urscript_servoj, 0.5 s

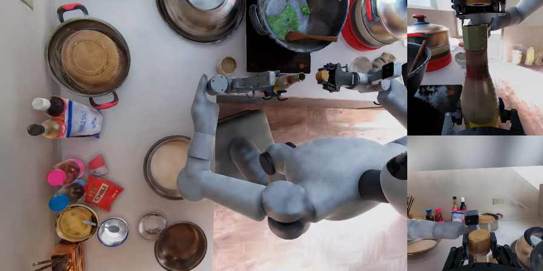R joints -24 62 -3 -129 62 -17 36, 302 -65 281, 33 91 24, 94 -33 -1, 31. L joints -30 37 46 -89 -44 -1 -72, 320 -12 133, -25 -97 -5, -97 25 1, 52. Camera 331 461 898, -12 -17 -98, -31 -93 20
servoj([-0.4242, 1.0884, -0.0523, -2.2492, 1.0843, -0.2910, 0.6334]) # right
rq_move(141) # right
servoj([-0.5189, 0.6545, 0.8059, -1.5548, -0.7668, -0.0218, -1.2586]) # left
rq_move(68) # left

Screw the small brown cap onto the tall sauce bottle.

servoj([-0.3879, 1.0560, -0.1079, -2.2177, 1.0423, -0.3135, 0.6471]) # right
rq_move(255) # right
servoj([-0.5506, 0.6649, 0.8718, -1.5320, -0.7976, -0.0702, -1.2342]) # left
rq_move(218) # left
